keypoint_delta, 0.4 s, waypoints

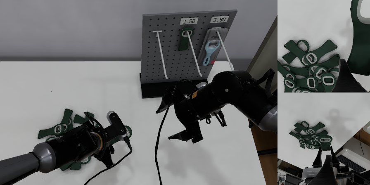R 83 553 255, -47 88 5, 41 26 -87, 68. L -101 692 248, 10 94 34, 53 24 -82, 35. Camera 844, 1 84 54, 100 -1 0

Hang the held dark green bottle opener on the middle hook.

R474524508499499494497497502 L513484473518488519540491505
